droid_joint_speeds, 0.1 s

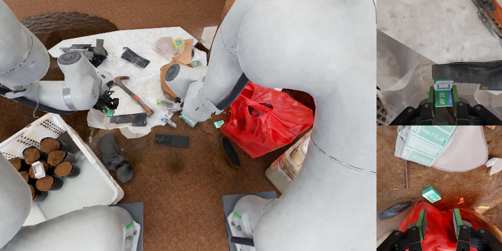R joints 11 38 8 -125 -54 137 -7, 454 -155 104, -2 -49 -87, 96 -24 12, 46. L joints 16 38 -4 -130 12 167 2, 496 321 93, 0 0 -100, -1 -100 0, 28. Camera 69 15 883, 38 -7 -92, -8 -100 5

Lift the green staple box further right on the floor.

[0.13, 0.11, -0.08, -0.10, -0.41, 0.01, -0.15, 0.48, 0.00, 0.01, 0.00, 0.00, -0.01, 0.00, 0.01, 1.00]
